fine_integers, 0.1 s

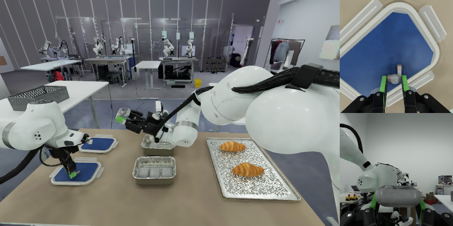R 462 165 296, -12 89 44, 99 13 0, 60. L 393 397 41, 0 -1 -100, -61 -79 1, 23. Camera -83 -43 575, 90 0 -44, 1 -100 1
46226,16513,29576,-7956,-9069,-12769,5996,39298,39687,4073,29660,-10049,94,2334

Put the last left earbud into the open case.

46235,16502,29582,-7953,-9064,-12774,1935,39482,38980,10253,29779,-6776,360,0
